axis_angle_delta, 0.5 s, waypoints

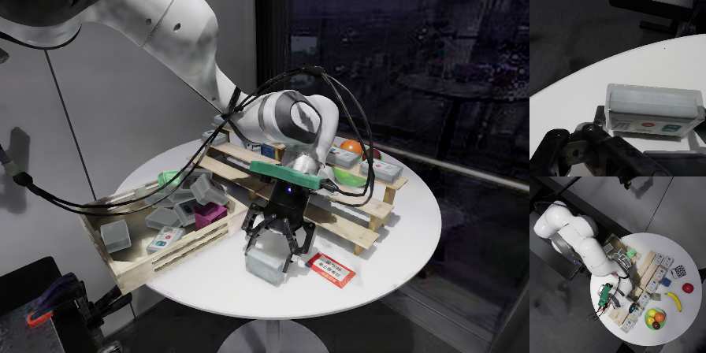R 485 -185 30, -68 -19 -71, -28 96 1, 76. Camera 200 -490 453, 60 64 -49, 73 -69 -1

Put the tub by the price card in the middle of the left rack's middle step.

position: 1.5 2.5 7.1; rotation: 0.19 -0.98 -0.10 6.9; gripper: 3.7
